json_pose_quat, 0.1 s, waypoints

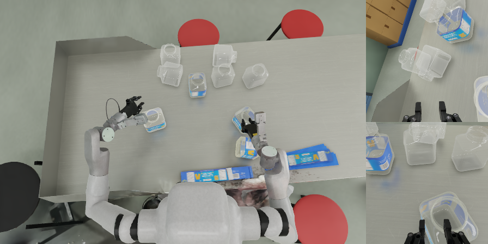R 437 -282 175, 82 10 -56, 12 -99 0, 28. L 538 243 248, 74 -51 -43, -62 -29 -73, 27. Camera 80 37 1279, 32 0 -95, -4 -100 -1
{"right": {"position": [0.437, -0.282, 0.175], "rotation": [0.029, -0.881, -0.055, -0.468], "gripper": 0.028}, "left": {"position": [0.538, 0.243, 0.248], "rotation": [0.089, -0.610, 0.588, -0.524], "gripper": 0.027}}

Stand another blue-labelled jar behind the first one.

{"right": {"position": [0.438, -0.282, 0.175], "rotation": [0.028, -0.881, -0.061, -0.469]}, "left": {"position": [0.495, 0.264, 0.236], "rotation": [-0.049, -0.743, 0.378, -0.550], "gripper": 0.028}}
